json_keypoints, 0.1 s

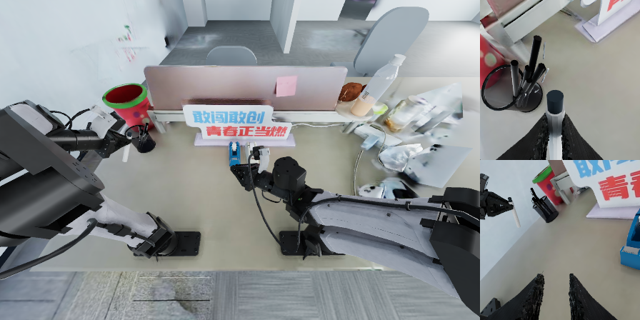R 210 14 137, 54 81 -22, 59 -56 -59, 26. L 301 399 177, 65 -29 -70, -58 -78 -21, 13. Camera -61 2 567, 58 0 -81, 0 -100 0
{"right": {"points": [144.5, -83.7, 164.1, 196.2, 26.2, 150.5, 222.9, 0.8, 123.8]}, "left": {"points": [222.8, 433.9, 261.6, 291.1, 385.6, 173.9, 310.6, 411.8, 181.1]}}

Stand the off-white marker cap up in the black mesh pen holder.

{"right": {"points": [142.8, -83.9, 155.4, 192.8, 25.6, 134.8, 218.7, -0.9, 107.8]}, "left": {"points": [250.9, 464.6, 285.7, 341.6, 426.5, 216.3, 348.3, 445.3, 217.6]}}
